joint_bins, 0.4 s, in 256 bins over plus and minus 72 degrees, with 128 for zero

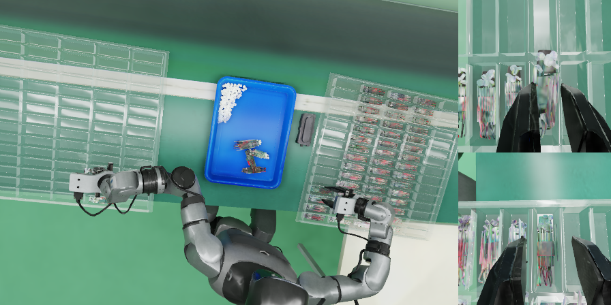R joints -43 -73 55 25 33 -28 77, 223 -207 57, -15 62 -77, 98 21 -2, 37. L joints -58 41 99 0 88 77 -34, 27 484 60, -14 53 -84, 97 25 -1, 19. Camera 341 302 991, -12 -17 -98, 39 -91 11

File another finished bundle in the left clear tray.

128 128 128 128 128 128 128 122 129 126 134 130 121 124 135 0
